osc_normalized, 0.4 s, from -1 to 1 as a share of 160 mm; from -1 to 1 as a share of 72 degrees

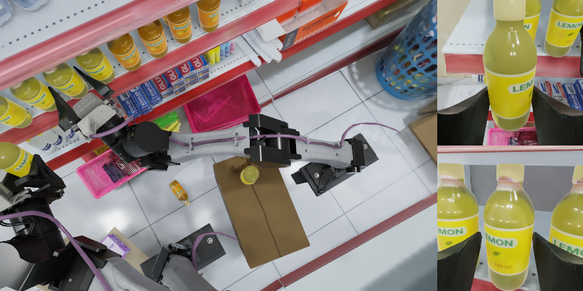R 432 253 748, 84 21 50, 23 -97 2, 59. L 322 394 731, 100 0 1, 0 -100 1, 45. Camera 78 109 1229, 18 -11 -98, -50 -87 0

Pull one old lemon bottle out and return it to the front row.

[0.008, -0.004, 0.000, 0.002, 0.000, 0.002, 0.62, 0.000, 0.000, 0.000, 0.000, 0.000, 0.000, 1.00]
